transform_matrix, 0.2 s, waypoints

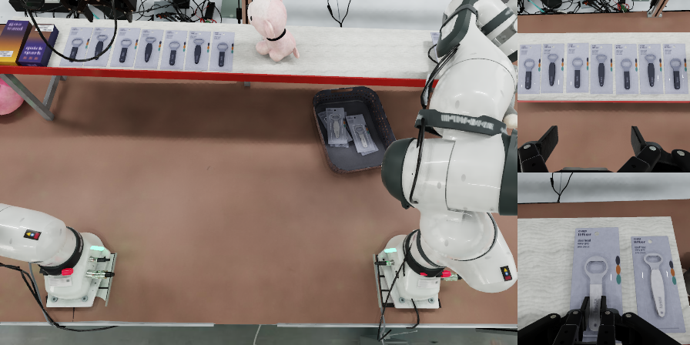R 532 -616 340, 41 -4 -91, -3 -100 3, 17. L 460 310 520, 24 0 -97, -2 -100 0, 88. Camera -165 -25 1075, 40 -2 -92, 0 -100 2
right matrix: 0.914 -0.033 0.405 0.532 -0.018 -0.999 -0.039 -0.616 0.406 0.028 -0.913 0.340; gripper: 0.017
left matrix: 0.970 -0.018 0.242 0.460 -0.018 -1.000 -0.004 0.310 0.242 0.000 -0.970 0.520; gripper: 0.088

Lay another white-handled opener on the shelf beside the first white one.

right matrix: 0.918 -0.020 0.396 0.534 -0.017 -1.000 -0.011 -0.634 0.396 0.003 -0.918 0.338; gripper: 0.000
left matrix: 0.971 -0.020 0.238 0.461 -0.019 -1.000 -0.007 0.310 0.239 0.003 -0.971 0.521; gripper: 0.089
